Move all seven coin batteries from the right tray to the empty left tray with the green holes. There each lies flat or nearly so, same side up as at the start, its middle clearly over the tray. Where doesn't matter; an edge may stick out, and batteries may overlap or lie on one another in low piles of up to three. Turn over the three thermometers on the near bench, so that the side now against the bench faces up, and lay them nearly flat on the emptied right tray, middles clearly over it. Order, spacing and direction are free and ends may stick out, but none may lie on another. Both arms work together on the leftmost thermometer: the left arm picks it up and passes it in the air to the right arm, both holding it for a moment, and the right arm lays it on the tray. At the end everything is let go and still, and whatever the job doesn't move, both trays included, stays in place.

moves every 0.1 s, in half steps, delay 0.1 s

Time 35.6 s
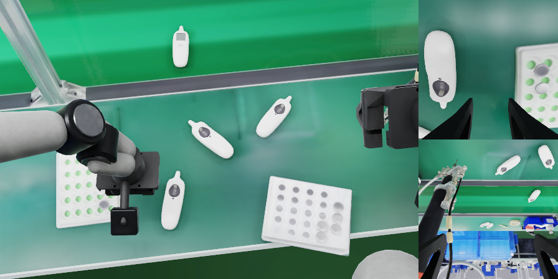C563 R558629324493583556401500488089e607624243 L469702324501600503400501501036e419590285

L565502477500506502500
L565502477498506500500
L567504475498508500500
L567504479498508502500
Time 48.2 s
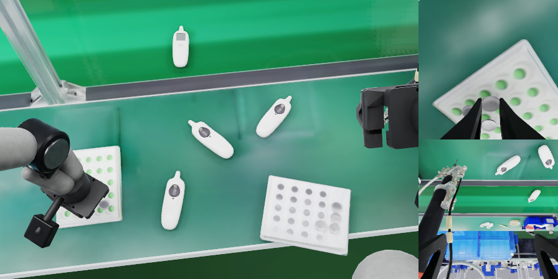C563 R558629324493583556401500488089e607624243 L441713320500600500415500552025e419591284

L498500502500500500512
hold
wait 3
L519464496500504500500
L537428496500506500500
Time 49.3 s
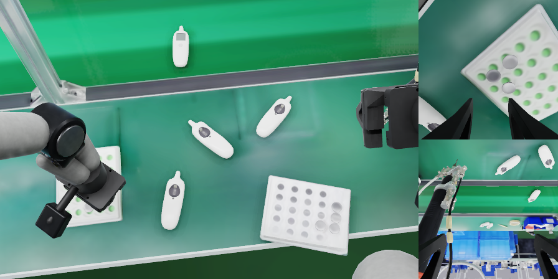C563 R558629324493583556401500488089e607624243 L454703320501600502420499560036e421584284

L574498484500518502500
L574498488500516500500
L572498486500516500500
L572498486500516502500
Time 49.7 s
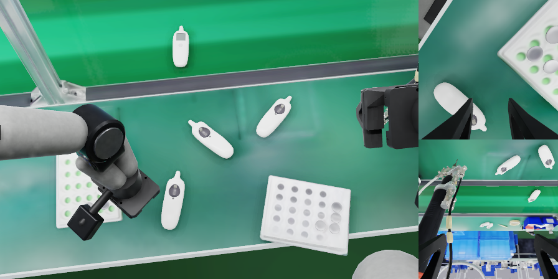C563 R558629324493583556401500488089e607624243 L468703319500600503427498568036e426586289

L572498482498516502500
L574500484500518500500
L574502482500518500500
L573500480498516500500
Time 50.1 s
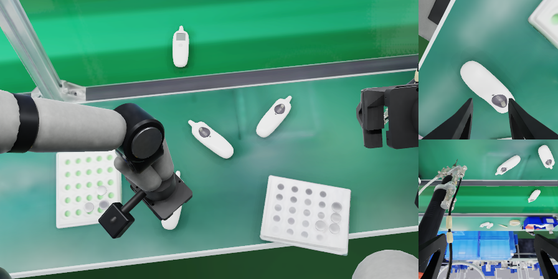C563 R558629324493583556401500488089e607624243 L482703317500600504434497575036e433588294

L575500480498516500500
L572500484500516502500
L570500483500516502500
L568500489500516502500
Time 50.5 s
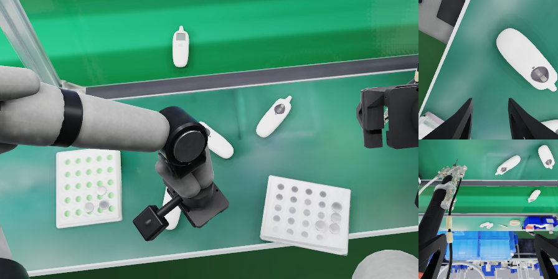C563 R558629324493583556401500488089e607624243 L498702314501600504443498582036e441591299

L566502489500516502500
L568502487500516502500
L568500485500516502500
L570500487500516502500
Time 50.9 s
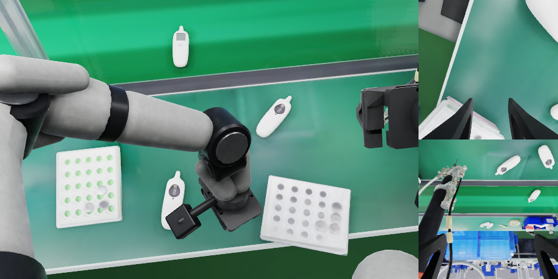C563 R558629324493583556401500488089e607624243 L512702313501600504453497588036e451594303

L568500487500514502500
L570500487502514500500
L570500485502516500500
L568500487500516502500
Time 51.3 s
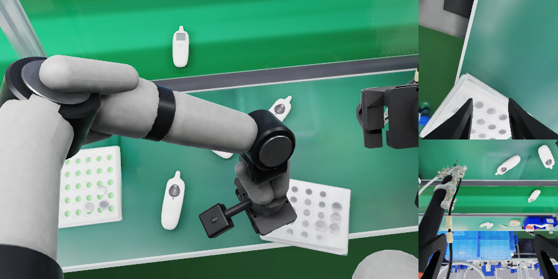C563 R558629324493583556401500488089e607624243 L526702311501600504461497592036e462598305

L568500489500516502500
L572500488500516500500
L570500483500518500500
L542500486500512500500
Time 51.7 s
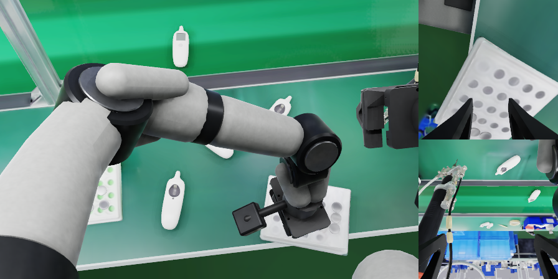C563 R558629324493583556401500488089e607624243 L540702309501600505471495596036e473601305

L534504488
L531510493
L535510492
L530506487498506502500
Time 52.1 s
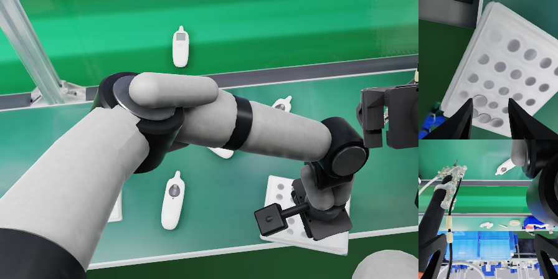C563 R558629324493583556401500488089e607624243 L548703308502600505472496596036e481603304

L517508492
L513508493
L509506493
L507504493
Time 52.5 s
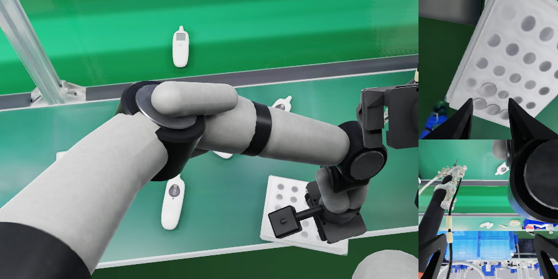C563 R558629324493583556401500488089e607624243 L552703308502600505474496596036e485605303

L502506496
L496510496
L492512497e492520501
L492514497e492524501
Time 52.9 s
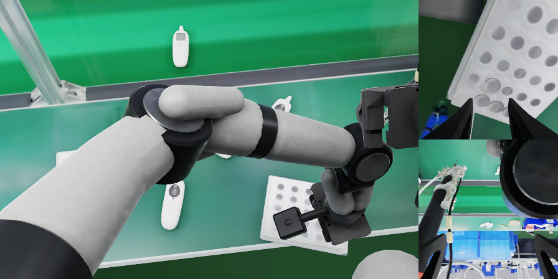C563 R558629324493583556401500488089e607624243 L553704307502600504475496597036e486606303

L496512500
L490510503
L492506503
L492504501
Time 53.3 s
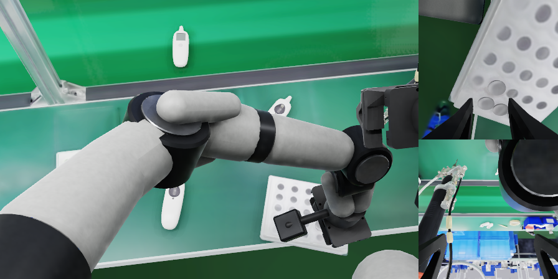C563 R558629324493583556401500488089e607624243 L553705306502600503474497597036e486608303

L492504503
L492504503
L492504503
L494504501
L494504501
L496502502
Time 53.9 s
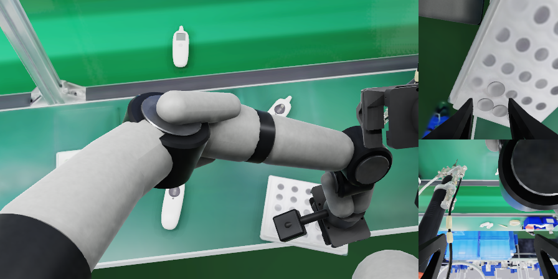C563 R558629324493583556401500488089e607624243 L553706306502600504475497597036e486609303

hold
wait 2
L494504501
L489508505
L490510503
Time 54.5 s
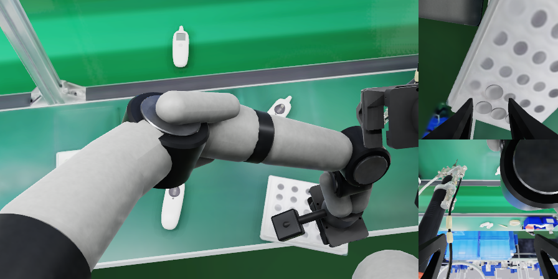C563 R558629324493583556401500488089e607624243 L551707308500600505475495597036e485609303

L494508497
L501504494
L505504494
L507504491e494516499
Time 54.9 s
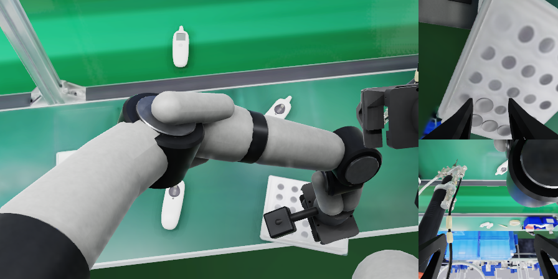C563 R558629324493583556401500488089e607624243 L549708309499600506475495597036e484610303

L509506491e494518499
L507504495
L507502495
L504504496
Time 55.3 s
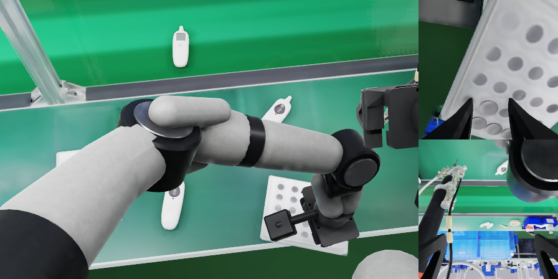C563 R558629324493583556401500488089e607624243 L550709308500600505475496597036e484612303

L506502499
L506502499
L506502499
L504502496
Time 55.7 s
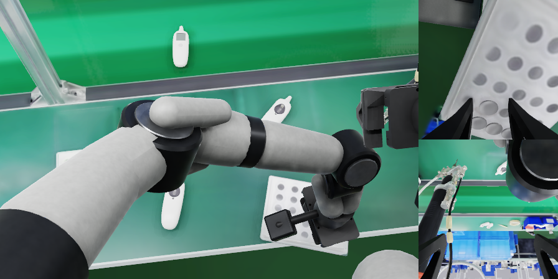C563 R558629324493583556401500488089e607624243 L550709308500600505475495597036e484612303

L504502496
L504502496
L504502496
L504502496
L504502496500500498478
L504502496500500498478
L502502500500500498489
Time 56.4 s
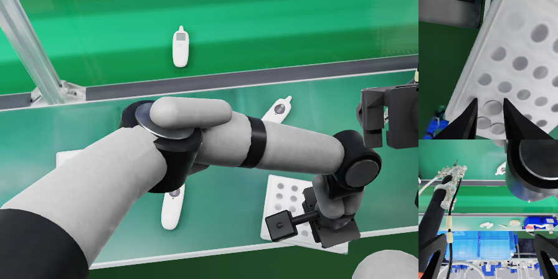C563 R558629324493583556401500488089e607624243 L550709307501600504476496597018e484612303

hold
hold
hold
L498492502
L494482503
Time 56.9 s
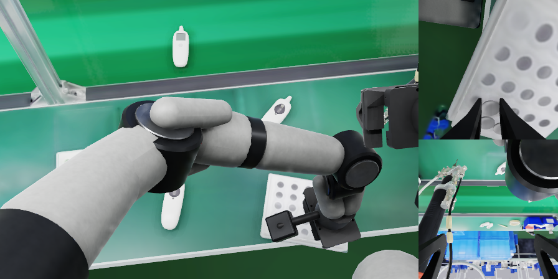C563 R558629324493583556401500488089e607624243 L550709307501600504476496597018e482611303

L467474511500490500500
L451466511498484498500
L442468516498484498500
L435482521500482500500
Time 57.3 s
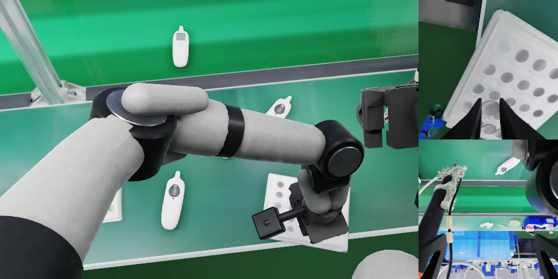C563 R558629324493583556401500488089e607624243 L540705310500600505468496595018e474608305

L438488519500482498500
L436490515498482498500
L436492519498482498500
L438494519498482498500
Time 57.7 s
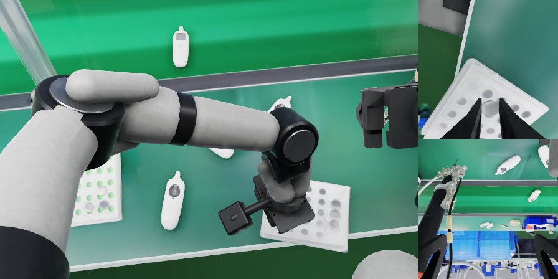C563 R558629324493583556401500488089e607624243 L526704314499600505457495590018e461604305

L440494516498482496500
L440494514496484496500
L438496511496484496500
L440496514498484496500
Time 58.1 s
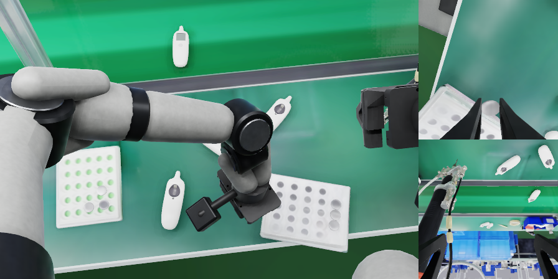C563 R558629324493583556401500488089e607624243 L512704318499600504446497584018e450601304

L438498515498484498500
L436498515496484498500
L438498513498484496500
L438498513498484496500
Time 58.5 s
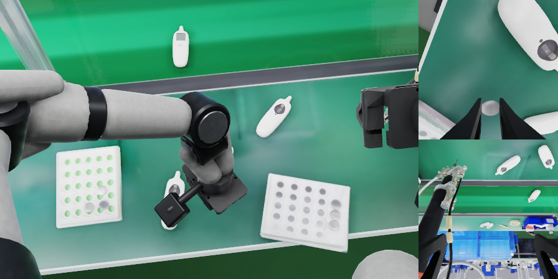C563 R558629324493583556401500488089e607624243 L498704322499600503437497578018e440598300

L438498511498484498500
L440496516498484498500
L442496516498484496500
L440498518498484496500
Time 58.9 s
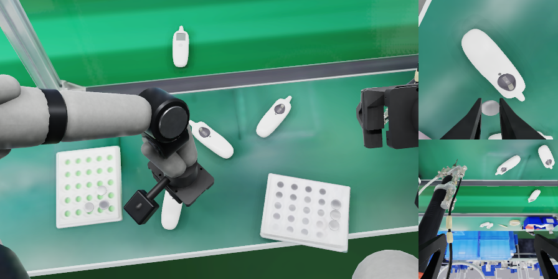C563 R558629324493583556401500488089e607624243 L484705324499600502429498570018e433596296

L438498517498484498500
L436500519500482498500
L433498521500482496500
L434498519498484496500
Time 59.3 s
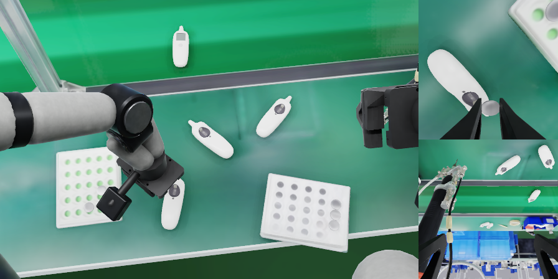C563 R558629324493583556401500488089e607624243 L471705328500600501421499562018e427594292

L433502521500482498500
L439504522500482498500
L448506519498484496500
L470502513500490496500
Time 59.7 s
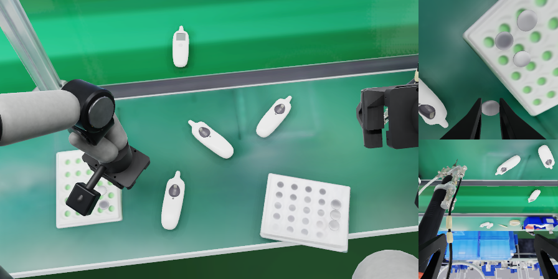C563 R558629324493583556401500488089e607624243 L456706331499600500415499552018e423594290

L483510510
L487516511
L487518509
L495514508498498496500
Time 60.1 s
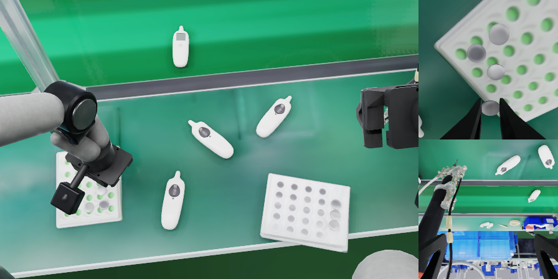C563 R558629324493583556401500488089e607624243 L450709333498600501414498550018e422595289

L499510508
L503508508
L507504509
L507504509
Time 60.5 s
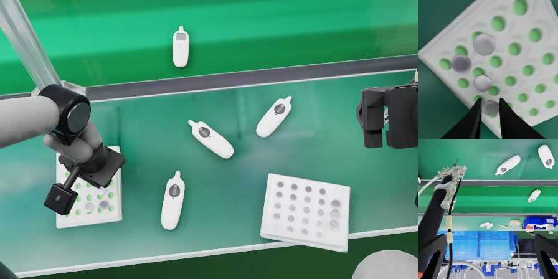C563 R558629324493583556401500488089e607624243 L446712333498600499413499549018e422597289

L507504511
L509504509
L509504509
L511502507
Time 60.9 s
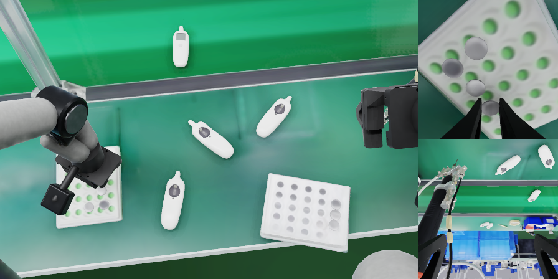C563 R558629324493583556401500488089e607624243 L445713333498600499413499549018e422598289

L515498508
L517496508
L517496508
L515496508
L517496508
